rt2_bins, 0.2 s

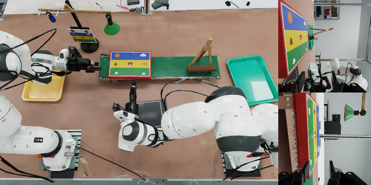R 302 81 164, 99 -10 -11, 11 -1 99, 44. L 413 288 197, -9 -100 0, 0 0 100, 55. Camera -39 29 1042, 32 3 -95, -1 -100 -3

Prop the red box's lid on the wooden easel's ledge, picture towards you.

0 118 135 127 127 120 132 127 128 128 128 128 128 128 98
